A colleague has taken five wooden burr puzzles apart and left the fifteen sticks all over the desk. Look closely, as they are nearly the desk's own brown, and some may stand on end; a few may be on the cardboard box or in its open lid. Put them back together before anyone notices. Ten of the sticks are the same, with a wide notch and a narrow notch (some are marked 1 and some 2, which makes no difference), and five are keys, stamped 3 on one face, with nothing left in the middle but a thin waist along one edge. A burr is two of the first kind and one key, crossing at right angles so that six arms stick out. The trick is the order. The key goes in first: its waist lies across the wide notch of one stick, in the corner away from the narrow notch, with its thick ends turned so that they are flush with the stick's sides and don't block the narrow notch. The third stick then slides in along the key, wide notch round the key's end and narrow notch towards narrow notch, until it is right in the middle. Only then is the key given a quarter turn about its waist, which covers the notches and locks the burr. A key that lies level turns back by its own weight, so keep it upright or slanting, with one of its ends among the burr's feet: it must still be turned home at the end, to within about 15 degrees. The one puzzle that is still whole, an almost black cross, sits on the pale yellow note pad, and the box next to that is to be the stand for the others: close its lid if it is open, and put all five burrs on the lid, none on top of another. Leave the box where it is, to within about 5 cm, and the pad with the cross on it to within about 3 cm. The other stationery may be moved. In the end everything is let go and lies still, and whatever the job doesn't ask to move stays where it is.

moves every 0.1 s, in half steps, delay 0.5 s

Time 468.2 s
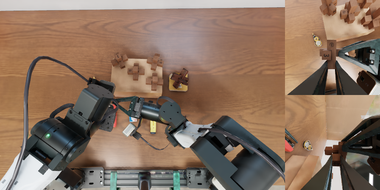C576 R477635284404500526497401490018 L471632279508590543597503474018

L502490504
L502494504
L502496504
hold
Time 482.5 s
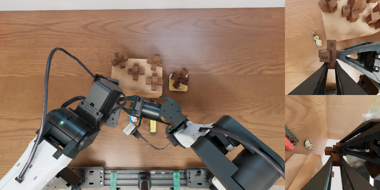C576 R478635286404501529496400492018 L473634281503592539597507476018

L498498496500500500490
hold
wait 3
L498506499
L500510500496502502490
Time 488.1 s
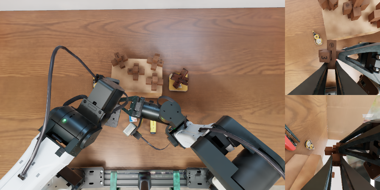C576 R478636285404502528496400492018 L473634281501593537597508477018

L500520496493502503490
L500520496493502503490
L499522495493502503490
L499522495493502503490
L500514496496502502490
L502504497497502501490
L504500498499500502490
L504498498500500500490
L504502498
R498506499 L504504498
R500506500 L505506499
R500506500 L505506499
R500506500 L505506499
R500506500 L505506499
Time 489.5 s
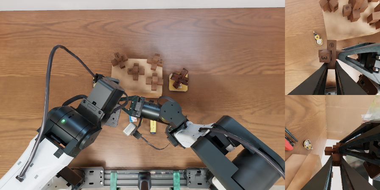C576 R478634285404500528497401490018 L473633281501592538597508478018

R500506500 L505506499
R500506500 L505506499
R500506500 L505506499
R500506500 L505506499
R500504500 L505506499
R501504498 L507506497
R501504498 L507506497
R501504498 L506506494
R501504498 L505508491
R500504500 L504512493497504501490
R500504500 L504518493493504503490
L504522493493504503490
L504524493493504503490
L504524493491504504490
L504528493491504504490
L504526493491504504490
L504522493493504503490
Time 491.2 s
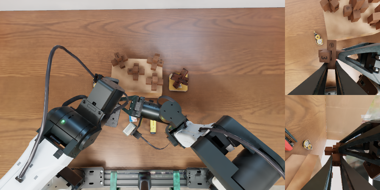C576 R477635285404501528497400491018 L473633281500593538597509479018

R501496498 L504522493493504503490
L504522493492504502490
L504522493492504502490
L504522493492504502490
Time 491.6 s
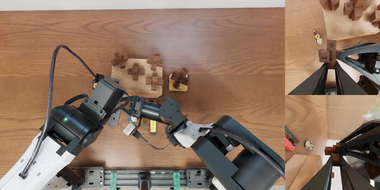C576 R477636285404502528496400492018 L473634281499593537597509479018

L505522491492504502490
L505522491492504502490
L505524491492504502490
L505524491492504502490
L505524491492504502490
L505524491492504502490
L503526490491504504490
L502516492495502501490
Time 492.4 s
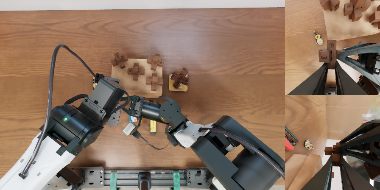C576 R478635286404501529496400491018 L473634281499593538597510479018

L500508493497502501490
L500502493
L499500495500502500490
R501506498 L500502496
R500506500 L500506496
R500506500 L500510496
R500506500 L500510496
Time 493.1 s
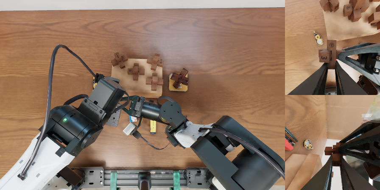C576 R478634286404500529497401490018 L473633281500592538597509479018

R500506500 L500510496
R500506500 L500510496
R500504500 L500510496
R500504500 L500510496
R500504500 L500510496
L499510497
L501508498
L501508498
L501508498
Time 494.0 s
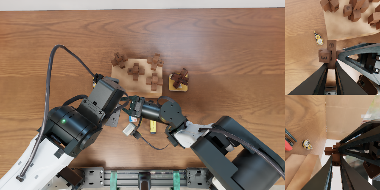C576 R477634285404500528497401490018 L473633281499593538597509479018

L501508498
L501506498
L501508498
L501508498
L501506498
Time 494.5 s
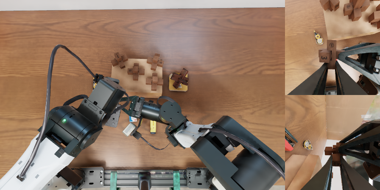C576 R477635285404501528497400491018 L473633280499593537597509479018

L501506498
L501506498
L501506498
L501506498
L500506496
L500508493
L500512493496502502490
L500516493
L500518496495502504490
L500522496494502506490
L500524496491502507490
L500524496491502507490
R501496503 L500520496494502506490
R501492503 L500516496495502504490
R502492501 L500516496495502504490
R502492501 L500516496495502504490
R502492501 L500516496
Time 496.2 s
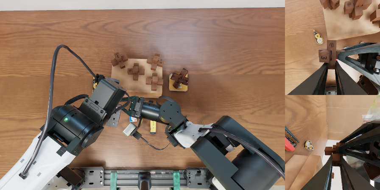C576 R477636285404502528495400492018 L473634280498593536597510479018

R502494501 L500516496
R502494501 L501518494495502504490
R500496500 L500518493495502504490
L500520493493502503490
L500520493493502503490
L500520493493502503490
L500520493493502503490
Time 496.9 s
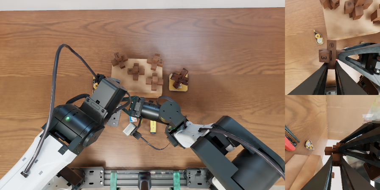C576 R477636285404502528496400492018 L473634281498593537597511479018

L499520490493502503490
L500514493495502501490
L500506493497502501490
L500504493
L500502496500500500490
R500506500 L500504496
R500506500 L500506496
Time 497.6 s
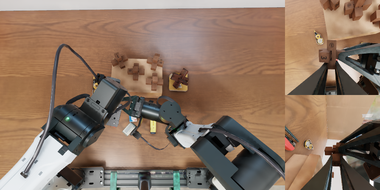C576 R478635285404501529496400491018 L473634281498593537597511479018

R500506500 L500508496
R500506500 L500508496
R500504500 L500508496
R500504500 L502508497
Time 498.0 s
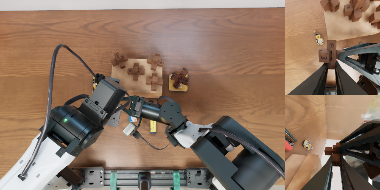C576 R477634285404500528497401490018 L473633281498593538597511479018

R500504500 L502508497
L501508498
L501508498
L499508497
L500508496
L499508497
L499508497
L499508495
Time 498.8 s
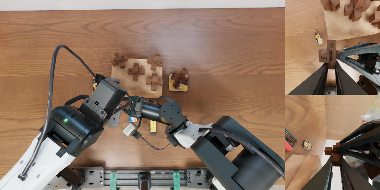C576 R477635285404501527497400491018 L473633280498593537597511480018

L498508492
L498514492496502502490
L500516493495502504490
L500520493494502506490
L500524493491502507490
L499524495491502507490
L499524495491502507490
R501496503 L500522496494502506490
R501494503 L500520496495502504490
R501494503 L499518495495502504490
R499494502 L498520492492502505490
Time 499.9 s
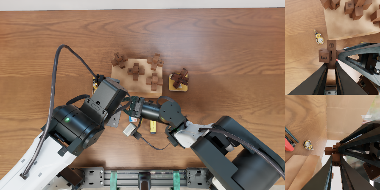C576 R477636285404502527496400492018 L473634280497593536597511480018

R499494502 L498520492492502505490
R501494503 L499520495493502503490
R502494501 L500518496493502503490
R500496500 L500520493493502503490
R500496500 L500520493493502503490
L498522492492502505490
L498522492492502505490
L498522492493502503490
L500522493493502503490
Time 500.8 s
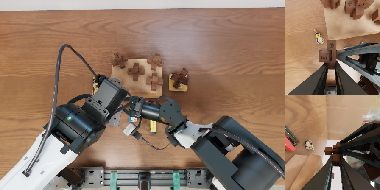C576 R478636285404502528496400492018 L473634280496593536597512480018

L498522492492502505490
L500514493493502503490
L502506497497502501490
L504502498500502500490
L505500499
R499504497 L504502498
R499504497 L505504499
R499506497 L505504499
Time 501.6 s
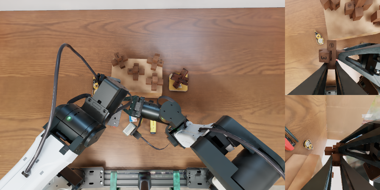C576 R478635285404501529497400491018 L473633281496593537597512480018

R499506497 L505504499
R499506497 L505504499
R499504497 L505504499
R499504497 L505504499
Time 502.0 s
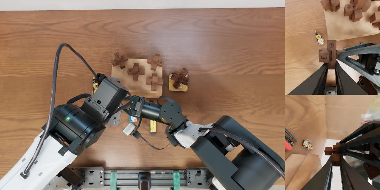C576 R478635285404500528497400491018 L473633281496593537597512480018

R499504497 L505504499
R498504499 L504504500
L504504500
L504504500
L503504499
L504504498
L503504499
L502504497
L501504494
L503510495
L503514495496500502490
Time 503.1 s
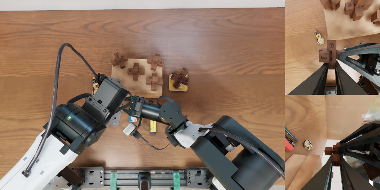C576 R478635285404501528496400491018 L473633281496593536597512480018

L503518495493502503490
L503522495492502505490
L503522495492502505490
L503524495492502505490
R500496500 L503522495493502503490
R500494500 L503520495493502503490
R500494500 L503520495493502503490
R500494500 L503520495493502503490
R500494500 L503520495493502503490
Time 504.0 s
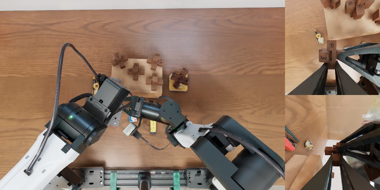C576 R478636285404502528496400492018 L473634280495593536597513480018

R500496500 L503520495493502503490
R500496500 L503520495493502503490
R500496500 L503520495493502503490
L501520494493502503490
L501520494493502503490
L501522494493502503490
L501522494492502502490
L502522492492502502490
L500508496494504494490
L498494499497506486490
L500494496493510477490
L500500496489514475490
R500508500 L500506496490514478490
R500510500 L499508495492514481490
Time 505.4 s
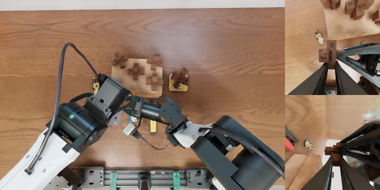C576 R478635285404501529496400491018 L473634281495593536597514480018

R502510501 L499508495496512488490
R502508501 L498508496497510493490
R501508503 L499508497499508497490
R502506504 L500508500501506498490
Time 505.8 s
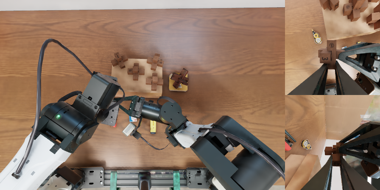C576 R477634285404499528498401489018 L473632281507594532597501478018

R502504504 L500506500
R502502504
R502500504
R502500504
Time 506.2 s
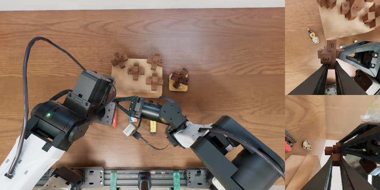C576 R477634285404500527498401490018 L472633280512595530597495475018

R502500504
R502500504
R502500504
R502500504
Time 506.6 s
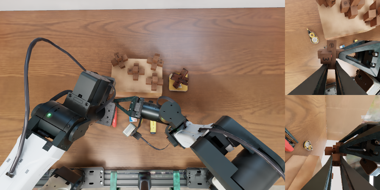C576 R477635285404501527497400491018 L472633280513595530596495474018

R502500504
hold
hold
hold
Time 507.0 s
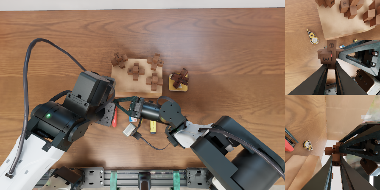C576 R477635285404501527497400491018 L472633280513594530596495473018

L501494498
L499490497
L500490496501498498490
L501490494
L501490494
L501492494
R501504503 L500494496
L500494496
L499494497
L501494498
L501494498
L500494500
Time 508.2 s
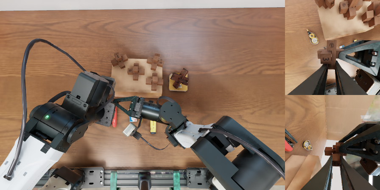C576 R477634285404500527497401490018 L472633280514594531596495473018

R501504503 L500494500
R502514501 L502494504
R502516504495504497490 L502494504
R502516504495504497490 L503494502
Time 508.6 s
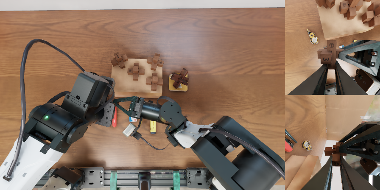C576 R477634284404500527497401490018 L472633280514594531596494474018

R502516504495504497490 L502494501
R502516504 L502496501
R502514504 L500498500500500500490
R502514504 L500498500500500500519
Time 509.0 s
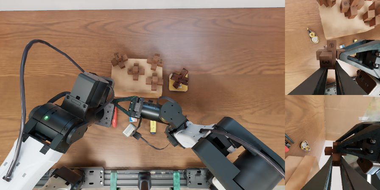C576 R477632284403498526499401488018 L472633279513594530597494475018

R502514504 L500498500500500500519
R503514502 L501498503500500500515
R501514494 L498498508
R499514490498494496490 L495496509
R499514490498494496490 L495496509
R499512490498494496490 L496484507508498498500
R499508490499494497490 L495470504515500495500
R501504491 L495450501521500492500
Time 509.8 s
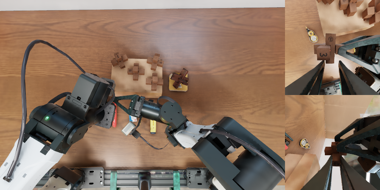C576 R477632286405498530499401489018 L472633278514595528596494474035

R500504493 L494440499525500489500
R500504496 L482452499512498503500
R501502498 L473464502499496518500
L485462526497496521500
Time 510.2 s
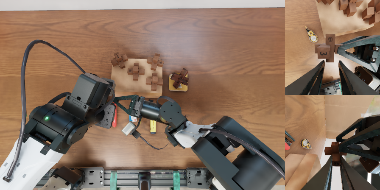C576 R477634286404499529498401490018 L472632278515594530596493474035

L496456549504496516500
L498468543507498511500
L493482526507498509500
L490494513503498507500
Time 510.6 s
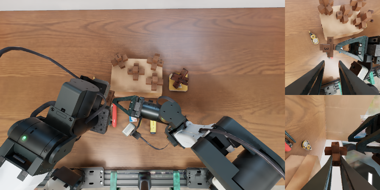C576 R477634285404500527497401490018 L471624275517592534596493473035

L491496511503498507500
L491496511503498507500
L491496511503498507500
L492498509503500507500
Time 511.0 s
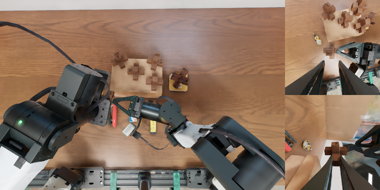C576 R477634285404500527497401490018 L471619280512593535597497474035

L494498506
L496500502
hold
hold
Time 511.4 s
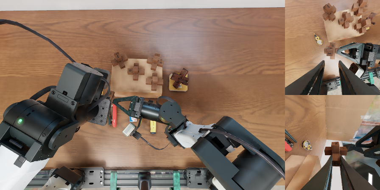C576 R477634285404500527497401490018 L471619281511593535597498475035

hold
hold
L502516508
L501530514
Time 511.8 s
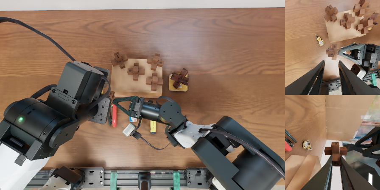C576 R477634285404500527497401490018 L470619282509593536597501474035

L501536514
L496546507493498500500
L495546504493498500500
L498544503
L497540501
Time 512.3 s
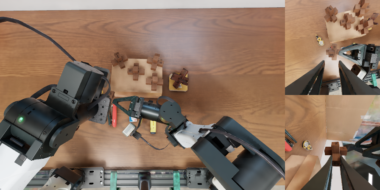C576 R477634285404500527497401490018 L471618283510592538597500474035

L498536499
L498534499
L498536499
L497538501
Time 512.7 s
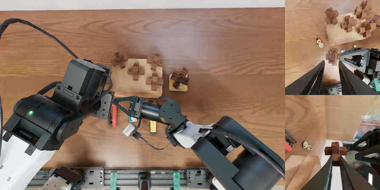C576 R477634285404500527497401490018 L471623286509592538597501475035

L498534496
L499528495
L498524492
L500522493
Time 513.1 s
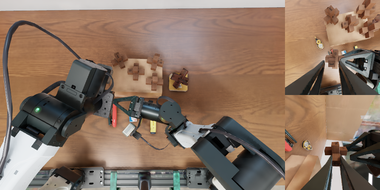C576 R477634285404500527497401490018 L471625287509592538597501475035

L498522492
L500522493
L499516495
L500508496
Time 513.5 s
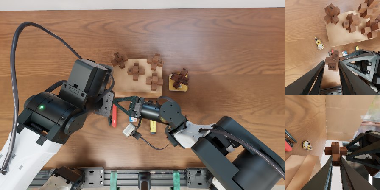C576 R477634285404500527497401490018 L471627287509592538597501475035

L502504497
L503502499
hold
hold
hold
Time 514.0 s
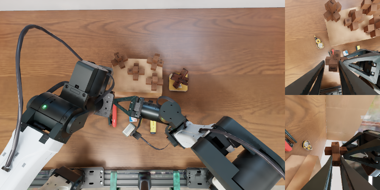C576 R477634285404500527497401490018 L470629287508593536597501475035

hold
L500500500501500498464
L500500500501500498465
L496500500502500501483
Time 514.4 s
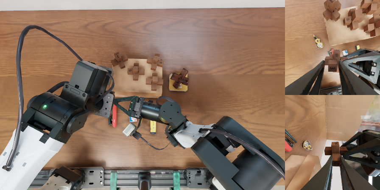C576 R477634285404500527497401490018 L471629287509593536597500475035

L496498500502500501483
L496498500502500501483
L501498498502516504490
L507498497502532504490
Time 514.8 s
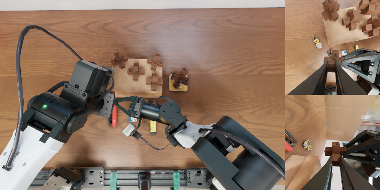C576 R477634285404501527497401490018 L471629287510593535597499475018

L508498498501542505490
L509498496501546505490
L511498497502548504490
L511500497502550504490
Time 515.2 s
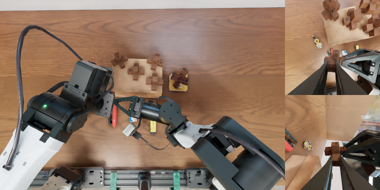C576 R477635285404501527497401490018 L471629287510593535596499473018

L509500496501552505490
L509500496503554507490
L509500496503556507490
L509500496501556505490
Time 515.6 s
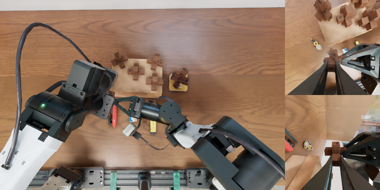C576 R477635285404501527497401490018 L472629286515593533589502454018

L507500497500554507490
L507498497500554507490
L508498498500554507490
L505496499500554507490
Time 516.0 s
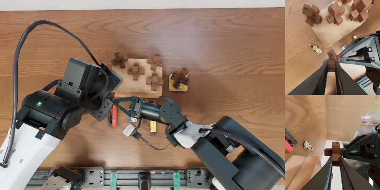C576 R477635284404501527497401490018 L472629286520593531575506434018

L505496499500554507490
L505496499503554507490
L504498498503554507490
L504498498503554507490
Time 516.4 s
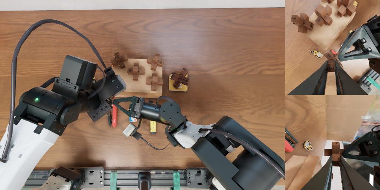C576 R477635284404501527496401491018 L473630286525593526555508417018

L504498498500554507490
L501498498500554507490
L501498498502554508490
L501498498503552507490
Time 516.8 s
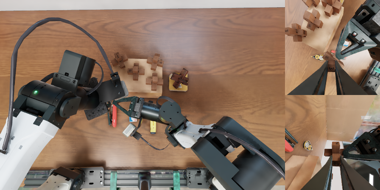C576 R477635284404501526497401490018 L474630285528594520532511406018

L502498501503550507490
L502498501501548505490
L501498505501538505490
L504498509502530504490
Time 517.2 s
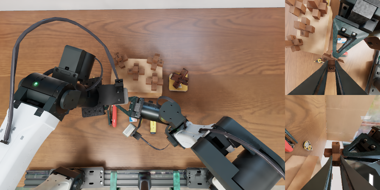C576 R477634284404501526497401490018 L474629285530595513506512401018

L502498508501520503490
L500498507499512502490
R498500496 L501498505
R498500496 L501498505
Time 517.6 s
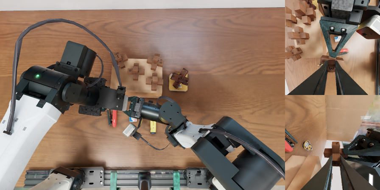C576 R477634284404500527497401490018 L474629284529595507482513402018

L500498507
L500498507
L501498505
L500498504
